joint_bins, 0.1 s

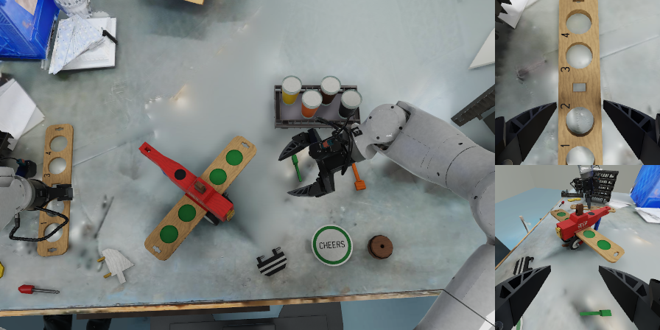R joints -157 51 116 -82 80 -26 55, 418 -111 134, -14 78 -61, 98 18 0, 82. L joints -35 -35 86 -81 -126 27 -4, 426 491 24, 26 2 -97, 6 -100 0, 88. Camera 120 6 1026, 34 -2 -94, -5 -100 0

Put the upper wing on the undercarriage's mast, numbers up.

128 128 128 128 128 128 128 234 129 128 127 129 128 128 128 255
